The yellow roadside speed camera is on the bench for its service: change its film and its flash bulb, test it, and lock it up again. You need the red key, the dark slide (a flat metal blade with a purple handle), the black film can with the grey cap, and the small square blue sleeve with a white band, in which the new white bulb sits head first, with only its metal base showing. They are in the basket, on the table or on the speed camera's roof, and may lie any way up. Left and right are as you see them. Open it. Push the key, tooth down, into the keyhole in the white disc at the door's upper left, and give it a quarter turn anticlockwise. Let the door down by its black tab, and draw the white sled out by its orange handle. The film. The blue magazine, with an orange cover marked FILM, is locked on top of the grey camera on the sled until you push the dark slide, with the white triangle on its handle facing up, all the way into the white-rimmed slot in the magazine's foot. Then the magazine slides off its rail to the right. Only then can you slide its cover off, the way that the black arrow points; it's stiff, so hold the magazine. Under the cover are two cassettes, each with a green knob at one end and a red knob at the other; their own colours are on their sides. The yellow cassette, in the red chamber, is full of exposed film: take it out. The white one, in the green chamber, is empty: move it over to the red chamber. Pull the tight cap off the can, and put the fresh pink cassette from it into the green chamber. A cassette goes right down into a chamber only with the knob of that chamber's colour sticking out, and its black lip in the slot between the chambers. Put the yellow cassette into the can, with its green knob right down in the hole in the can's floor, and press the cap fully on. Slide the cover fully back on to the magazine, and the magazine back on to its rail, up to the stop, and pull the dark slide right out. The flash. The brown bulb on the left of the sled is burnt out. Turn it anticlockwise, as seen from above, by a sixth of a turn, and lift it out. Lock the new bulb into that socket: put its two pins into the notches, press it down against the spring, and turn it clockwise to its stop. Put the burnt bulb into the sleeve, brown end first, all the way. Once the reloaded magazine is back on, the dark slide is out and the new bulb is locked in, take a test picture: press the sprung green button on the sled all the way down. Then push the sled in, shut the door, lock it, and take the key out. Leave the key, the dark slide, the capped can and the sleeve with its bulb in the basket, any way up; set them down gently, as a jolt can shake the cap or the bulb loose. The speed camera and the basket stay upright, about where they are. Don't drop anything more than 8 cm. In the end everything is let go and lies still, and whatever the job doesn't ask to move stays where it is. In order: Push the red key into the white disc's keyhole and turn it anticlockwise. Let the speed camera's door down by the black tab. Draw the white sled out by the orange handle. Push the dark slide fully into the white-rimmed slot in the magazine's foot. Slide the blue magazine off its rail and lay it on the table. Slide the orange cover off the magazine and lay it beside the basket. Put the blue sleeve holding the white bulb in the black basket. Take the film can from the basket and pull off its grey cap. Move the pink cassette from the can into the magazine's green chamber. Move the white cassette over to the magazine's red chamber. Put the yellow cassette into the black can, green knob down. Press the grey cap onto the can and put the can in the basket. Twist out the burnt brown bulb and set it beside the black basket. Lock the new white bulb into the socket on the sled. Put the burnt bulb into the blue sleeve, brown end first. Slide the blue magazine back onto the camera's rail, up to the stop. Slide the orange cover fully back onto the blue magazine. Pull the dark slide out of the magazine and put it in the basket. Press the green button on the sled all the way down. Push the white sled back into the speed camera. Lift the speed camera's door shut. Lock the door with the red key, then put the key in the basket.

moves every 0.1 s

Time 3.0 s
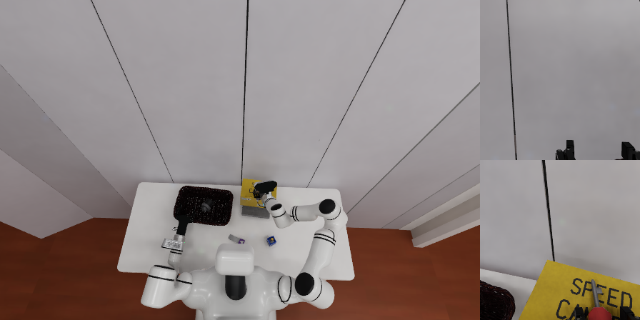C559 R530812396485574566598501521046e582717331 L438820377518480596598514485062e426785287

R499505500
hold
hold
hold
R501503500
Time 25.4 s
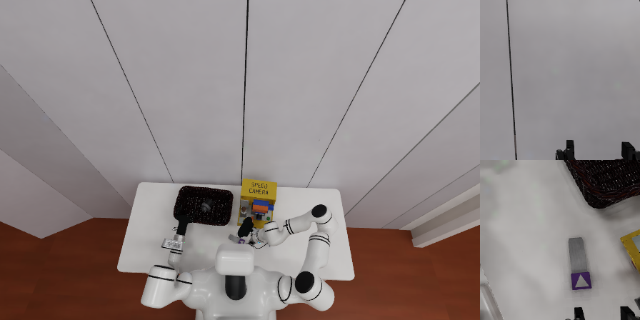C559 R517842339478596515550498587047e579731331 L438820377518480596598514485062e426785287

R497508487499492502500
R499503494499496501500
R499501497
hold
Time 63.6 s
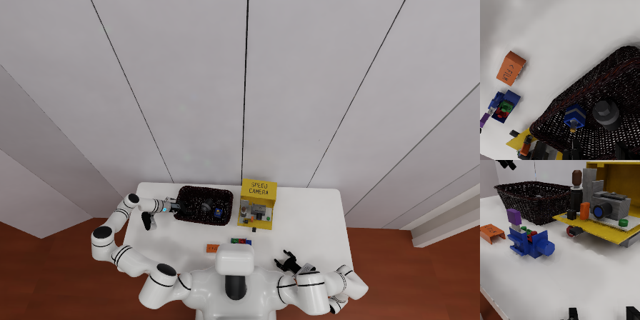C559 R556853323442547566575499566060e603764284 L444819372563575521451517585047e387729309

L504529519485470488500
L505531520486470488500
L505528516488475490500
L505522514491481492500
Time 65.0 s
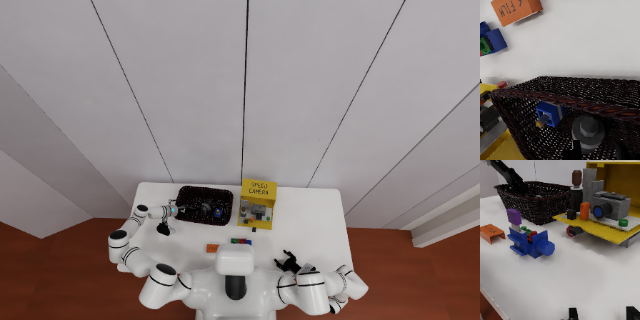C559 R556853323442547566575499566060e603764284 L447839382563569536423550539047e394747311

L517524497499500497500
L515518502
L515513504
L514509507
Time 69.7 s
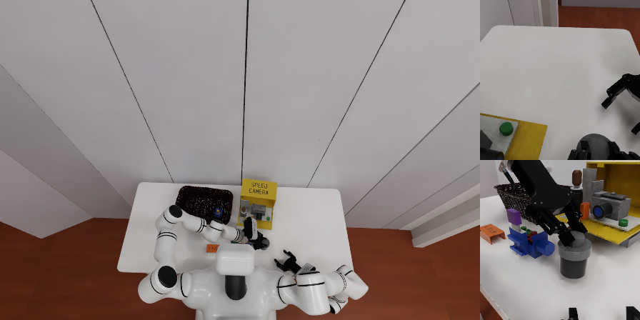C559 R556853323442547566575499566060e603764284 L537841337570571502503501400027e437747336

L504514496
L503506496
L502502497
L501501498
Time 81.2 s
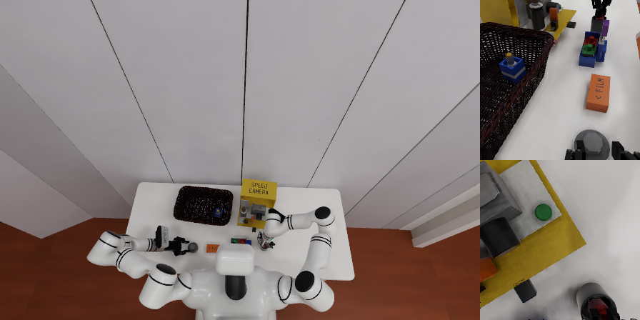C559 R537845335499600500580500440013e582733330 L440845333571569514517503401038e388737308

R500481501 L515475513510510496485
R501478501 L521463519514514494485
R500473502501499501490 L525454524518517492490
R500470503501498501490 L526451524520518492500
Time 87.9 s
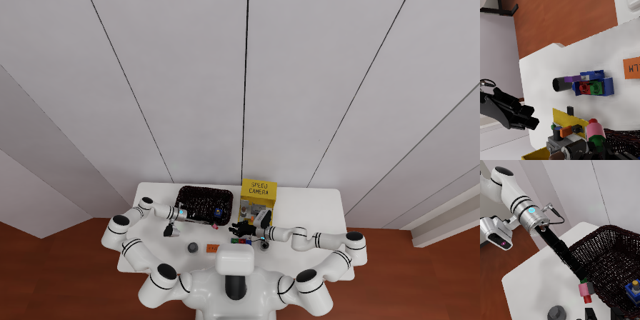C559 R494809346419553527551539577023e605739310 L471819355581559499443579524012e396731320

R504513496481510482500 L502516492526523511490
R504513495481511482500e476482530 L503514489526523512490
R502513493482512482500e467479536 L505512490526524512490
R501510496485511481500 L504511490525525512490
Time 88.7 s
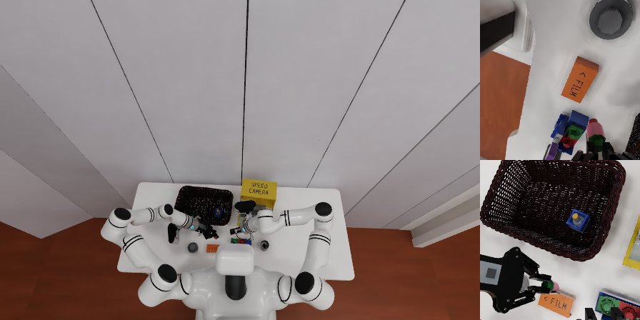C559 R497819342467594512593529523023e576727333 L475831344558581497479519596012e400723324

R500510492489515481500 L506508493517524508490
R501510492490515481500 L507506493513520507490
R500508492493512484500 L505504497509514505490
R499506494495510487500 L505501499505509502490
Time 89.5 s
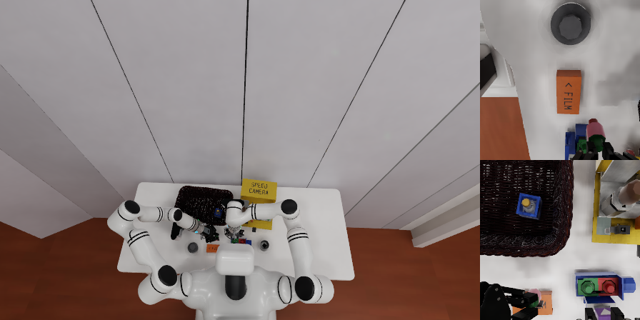C559 R498824339500600500600500495023e548726335 L477833341550587497505501600012e406719329

hold
hold
R501507500
R501515501
R501533500
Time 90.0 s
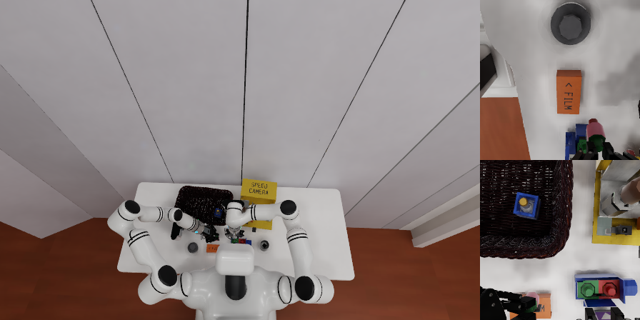C559 R498827340500600500600500494023e548728335 L477833341550587497505501600012e406719329

R500546500
R501545497
R499537496
R499528497
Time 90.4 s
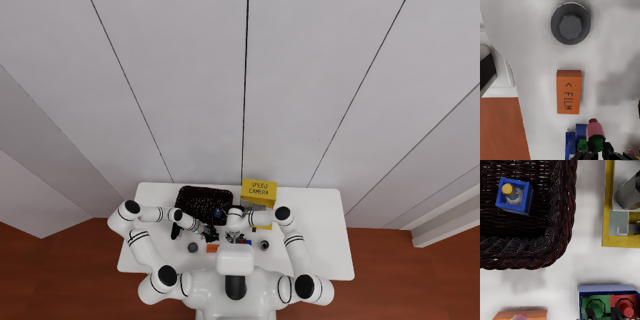C559 R499844340500600501600500494023e546738332 L477833341550587497505501600012e406719329

R500522498
R500512499
R500504499
hold
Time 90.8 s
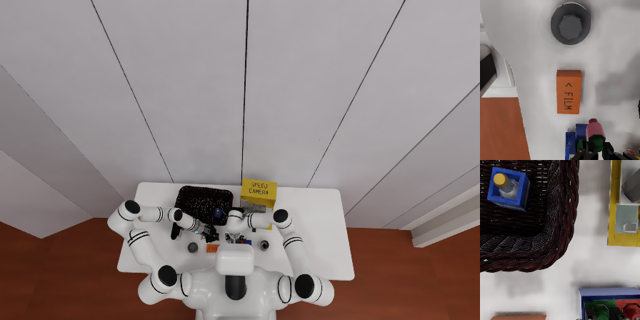C559 R498849340500600500600500494023e545742331 L477833341550587497505501600012e406719329

hold
hold
R500501500500500500477
R500500500500500500477
R500500499500500500488
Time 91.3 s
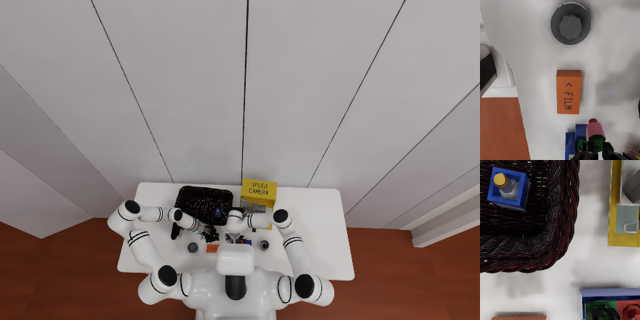C559 R498849340500600500600500494012e545742331 L477833341550587497505501600012e406719329

R500500499500500500488
R500500500500500500488
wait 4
R500495500
R500489500
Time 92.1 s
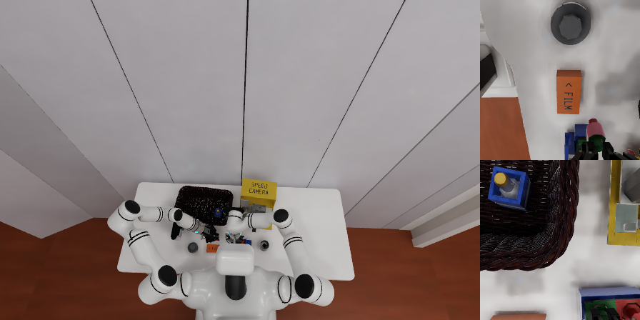C559 R498848339500600500600500495012e545741331 L477833341550587497505501600012e406719329

R500484501
R500483502
R500477502 L505501500
R500472501 L510501500
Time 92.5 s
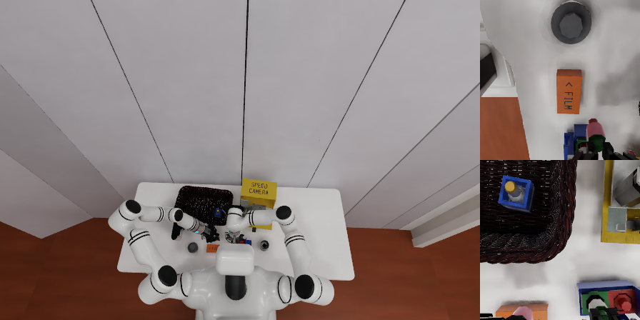C559 R498840339500600500600500495012e547737333 L478833341550587497505501600012e408719330

R512477510 L524502499
R524484518 L534503499
R538492526 L546503499
R543497529 L551504499
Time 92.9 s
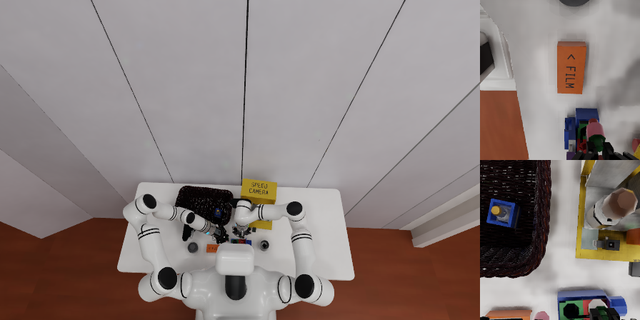C559 R509835346500600500600500496012e556732335 L492835340550587497504501600012e420719336

R528500519 L537506500
R509500506 L520508499
L505506499
L502502500
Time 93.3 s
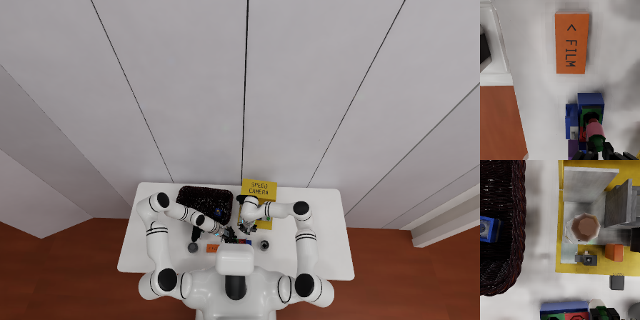C559 R514835349500600500600500494012e561732335 L499837340550587497506500600012e429720339

L500500501
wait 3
L500501499500498499490
L501502498500496499490
L500504497500497499490
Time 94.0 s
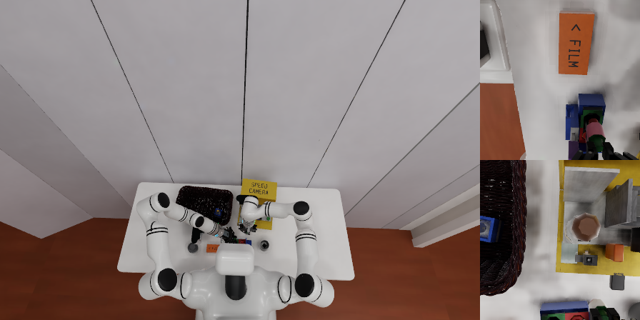C559 R514835349500600500600500495012e561732335 L499838339551586499502500600012e429721339

L501505499
L500506500
L500506501
L501506500
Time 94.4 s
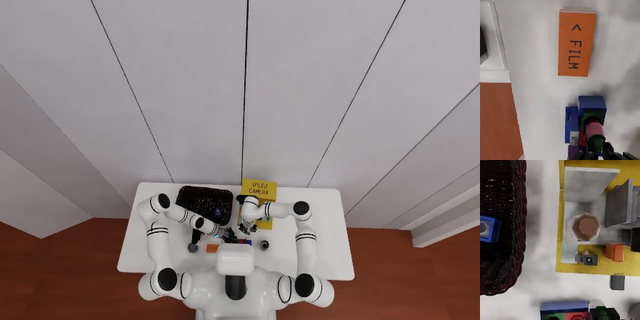C559 R514835349500600500600500495012e561732335 L499840340551586499501500600012e429723339

L500507499
L500507499
L500506500
L501506500
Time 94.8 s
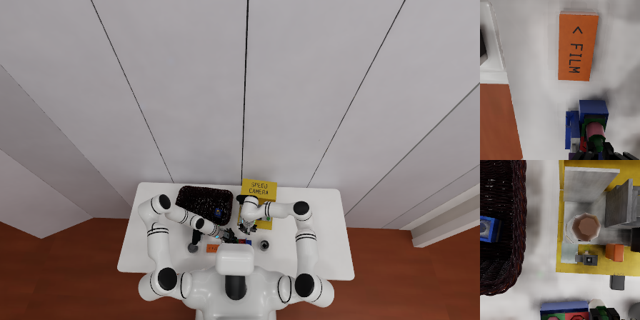C559 R514835349500600500600500495012e561732335 L499843339551586499502500600012e429726339

L500506500
L500506500
L500506500
L500506499
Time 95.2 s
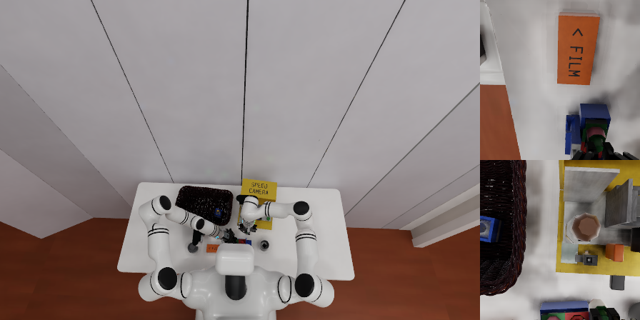C559 R514835349500600500600500495012e561732335 L499845339551586499502500600012e429728339

L500507499
L500507500
L500505500
L500504499
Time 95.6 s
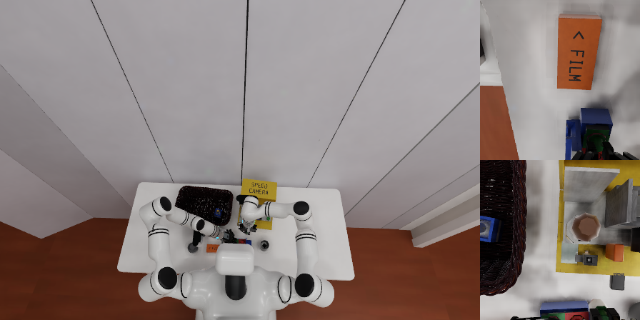C559 R514835349500600500600500495012e561732335 L499847339551586499502500600012e429730339

L500503500
L500503500
L500502500
L500500500
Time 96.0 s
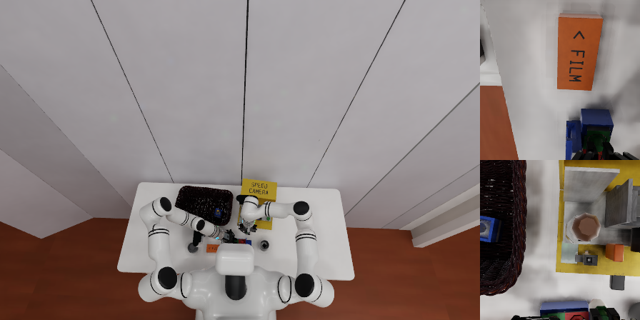C559 R514835349500600500600500495012e561732335 L500848339551586499502500600012e429731339

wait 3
L500500500500500500514
L500500500500500500511
L500500500500500500509
hold
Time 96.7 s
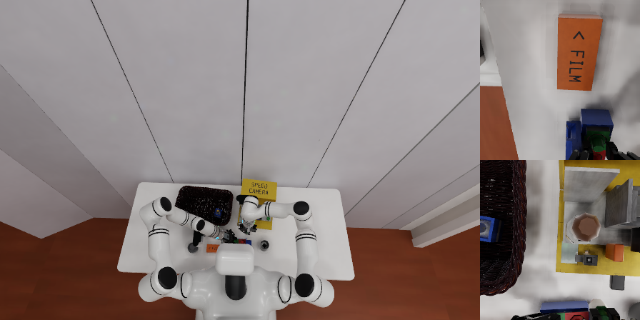C559 R514835349500600500600500495013e562732335 L500848339551586499502500600022e428730339

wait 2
R499498499501503503490 L500491500
R497496498502505505490 L500482500
R496491497503510511490 L494464503502505492500
R492487495505514517490 L489451504504510484500
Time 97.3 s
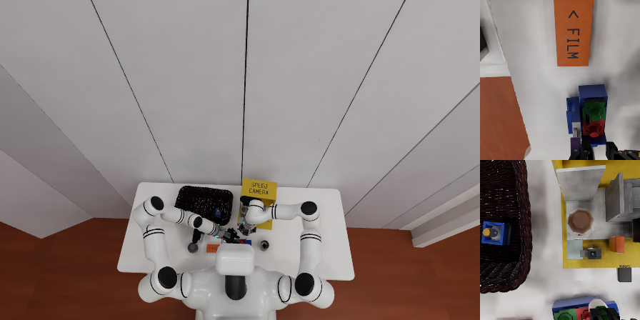C559 R511832347488599505598513484012e570731333 L502835339560580496510497599023e419729335

R494485495505517520490 L471451504504510481500
R493484494504518522490 L469451498504511479500
R493483494502519523490 L470457496503508478500
R493483493501518523490 L476460493503506476500
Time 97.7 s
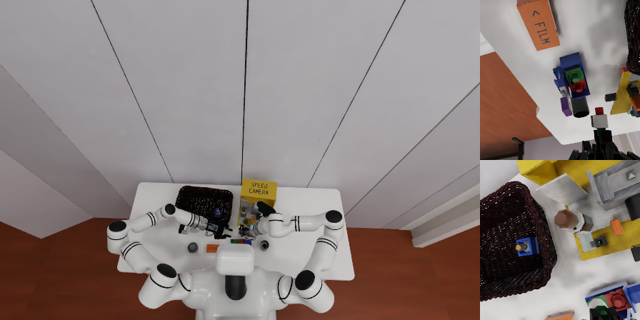C559 R507825344462591516584541463012e589734326 L494816341579561491523484596023e395738317

R493484493499517524490 L481468493502503475500
R493485491498516524490 L486475492502500474500
R494485491495516525490 L489480492502498473500
R493484490494514526490 L489483492501498473500
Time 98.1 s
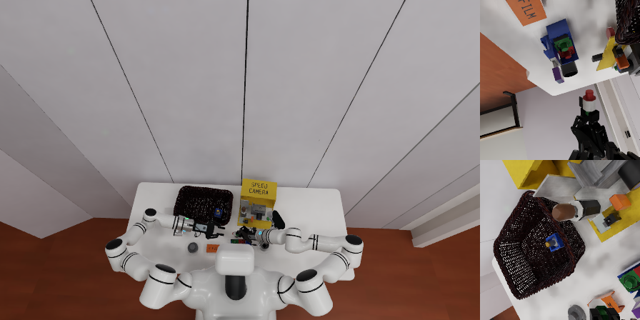C559 R502817340434570527549567445012e606745307 L485804339597525492516470594023e393753304

R497485494491512525490 L492485493501498477500
R498487495488509525490 L496486494501498481500
R501488500486505524490 L498490497501499487500
R503490505492502514490 L500495498500499494500
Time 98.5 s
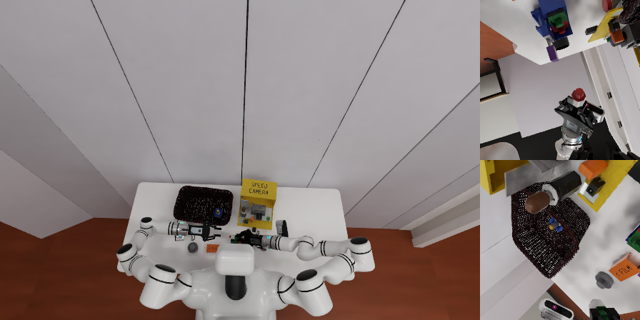C559 R501813337417549525518568429012e609739305 L483800337600503494507467594023e399763303

R502483511493501515490 L500495500501499496500
R500485501486499522490 L498498500
R499485499485496524490
R495482496484494524490
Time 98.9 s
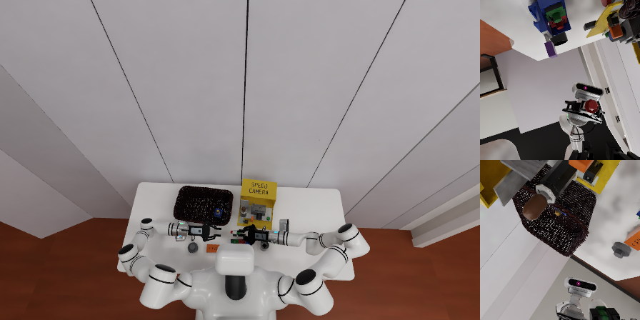C559 R502807339405525518499554416012e602738315 L483799337600500494505466594023e400764303

R497485494483494522490
R497488494486494518490
R497491493489494515490
R497494494492496510490
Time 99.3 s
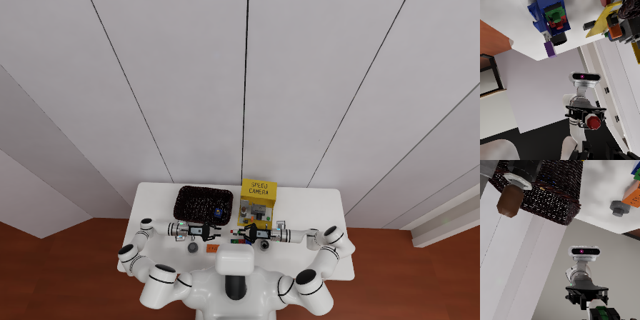C559 R502802338400503508493537407012e594749316 L483799337600500495505466594023e400764303

R497497495495497506490
R499499497498498502490
R499501498
R499501498
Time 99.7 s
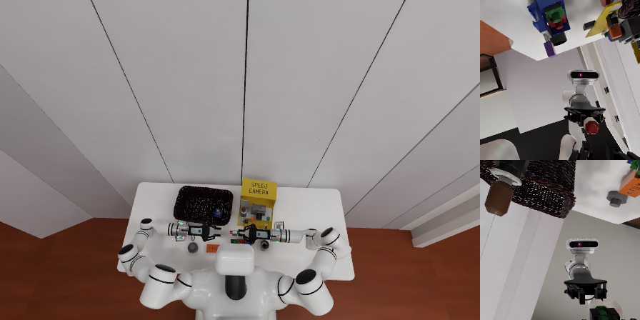C559 R502802337400500507494534406012e592752316 L483799337600500495505466594023e400764303

hold
hold
L507501501
L513503502
L521504502500501501500
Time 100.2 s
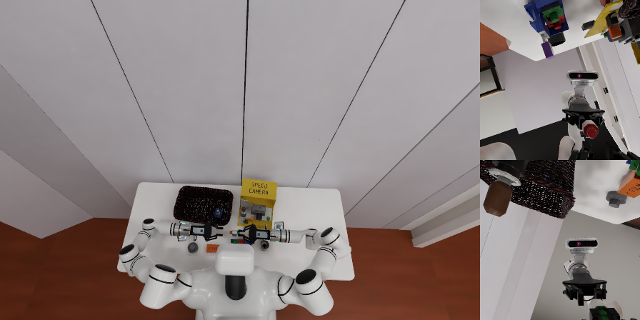C559 R502802337400500506494534406013e592752316 L486800338600500495505466594023e401765303

L527505502
L525503501
L520502499
L511501499
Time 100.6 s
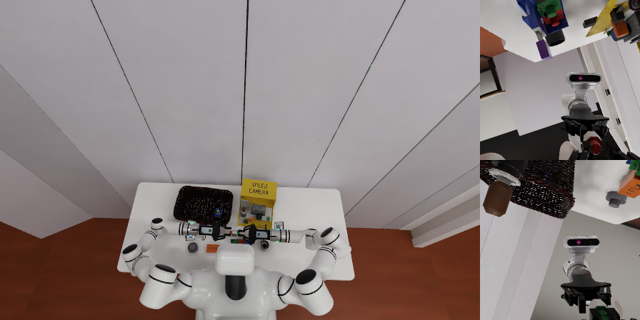C559 R502802337400500506494534406013e592752316 L495801338600501495505465594023e403766303

L504501499
L501501499500501501478
L501501499500501501478
L500500501500500500488
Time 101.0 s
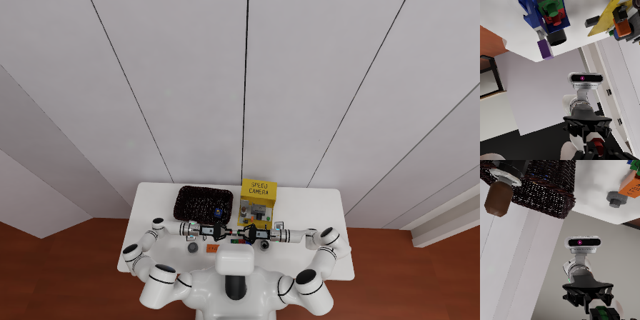C559 R502802337400500506494534406012e592752316 L495801338600501494506466594012e403767303

L500500501500500500489
L500500501500500500489
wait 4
R500500499500500500514
R500500499500500500512
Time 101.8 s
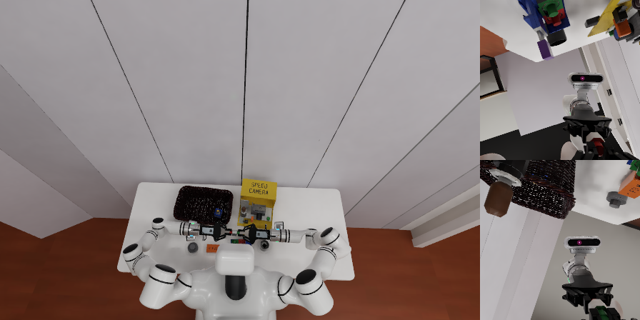C559 R502802337400500506495535406018e592752316 L495801338600501494506466594012e403767304

R500500499499500500509
R501499502
R501499502
R501500502
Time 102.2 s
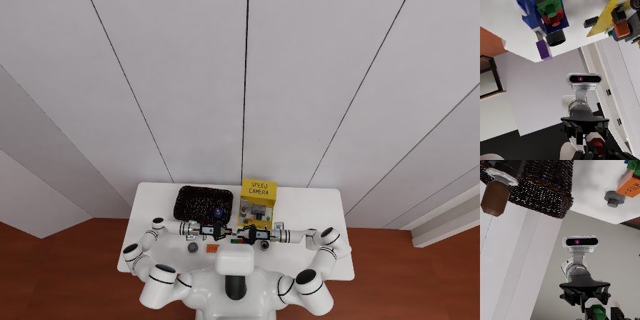C559 R502802337400500506495534406023e592752316 L495801338600501494506466594012e403766304

hold
R509502500 L499502500502500503490
R518503499499501498500 L498504501505500505490
R510514492496506488495 L494510503512501511490
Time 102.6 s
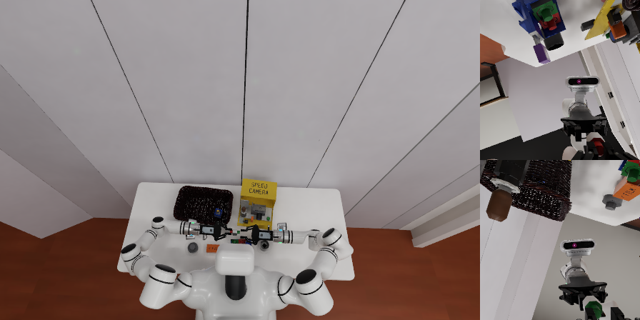C559 R505804336400504508494533406022e595750315 L495802339600506494508460591012e401764304

R500524488494511480495 L492514505517502516490
R500527489492511476500 L489517507520504519490
R503527496491509475500 L488520508522505521490
R505525500490506475500 L491521507523507521490
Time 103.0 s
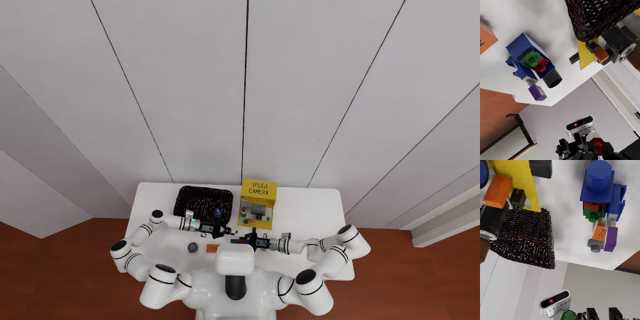C559 R504815331409538518490522403019e603736314 L493808341594533494526439575012e395755305

R508524503489504474500e503469506 L493523504522509521490
R509522504489503474500 L496525502521510522490
R509522503490503474500 L498526500521512522490
R512521505490500475500 L500526500520514521490
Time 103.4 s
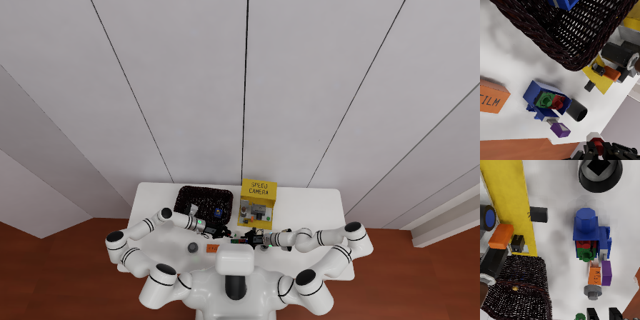C559 R507824333430570513491509401019e604729315 L492819341579560494555432548012e394745312

R518523504488499474500 L501526500519515520490
R514510516494493480500 L503524500518517520490
R511500520497489487500 L503523501517517519490
R507499512496496494500 L504516503515516515490
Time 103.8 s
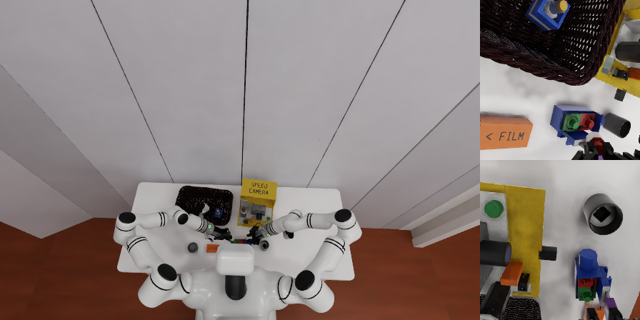C559 R514828339449586500501501400019e596723324 L492830339559581495580443519012e402734325

R499498501 L505513502511515512490
R500501497 L505508501507510508490
L504505500505506505490
L501503499502504502490
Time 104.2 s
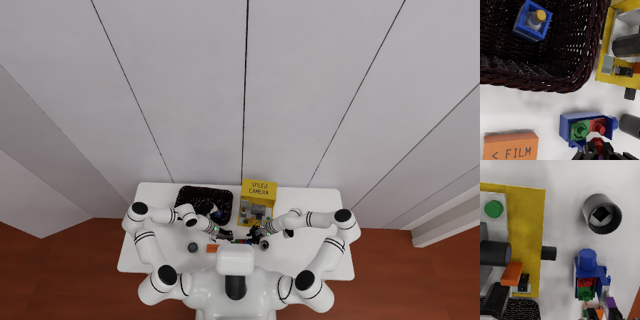C559 R514828338450586499501499400019e595723324 L494834339550587497587451504012e411730332

hold
hold
L499501499
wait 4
R497513500
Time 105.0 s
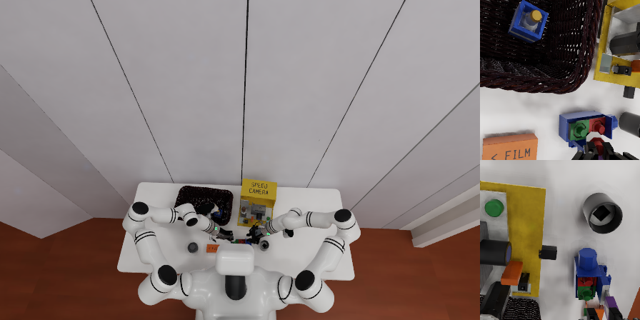C559 R514829339450586499501499400019e595725324 L494834339549587496587451503012e411730332

R494526500500499499500
R491532497
R488532498
R491523497
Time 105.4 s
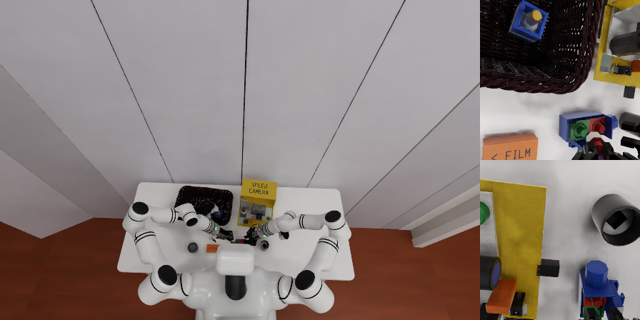C559 R511841339450587498502499400019e590733326 L494834339549587496587451503012e411730332

R493513497e496515498
R494508499e497512498
R495509498
R495509498
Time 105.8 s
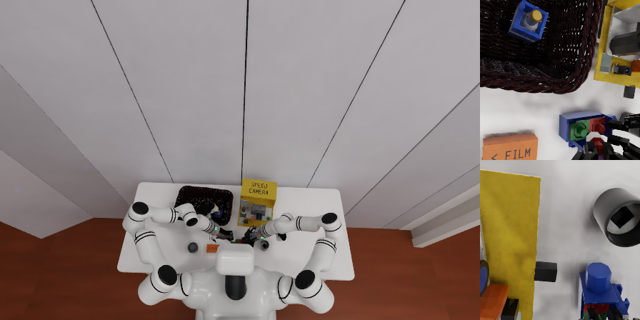C559 R509845339450587498502499400019e588738325 L494834339549587496587451503012e411730332

R495508499
R495508499
R495508500
R497505499
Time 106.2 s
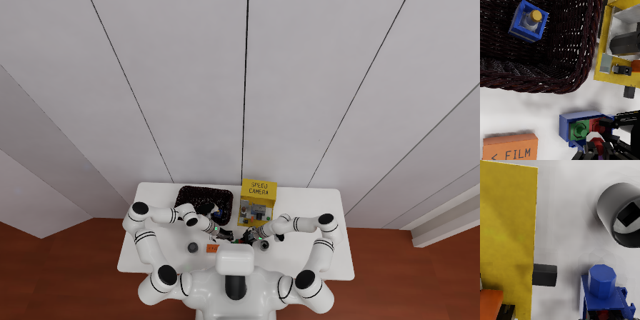C559 R507848339450587498502499400019e586741326 L494834339549587496587451503012e411730332

R499502499
hold
hold
hold
R500500500500499500481
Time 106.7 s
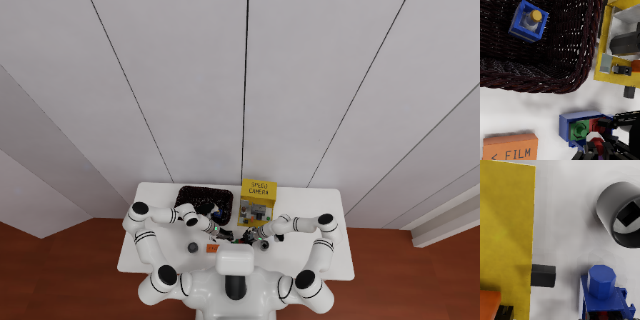C559 R507848338450587498503499400015e586741326 L494834339549587496587451503012e411730332

R500500500500499500481
R500500500500500500488
R500500500500500500488
R500500500500500500488
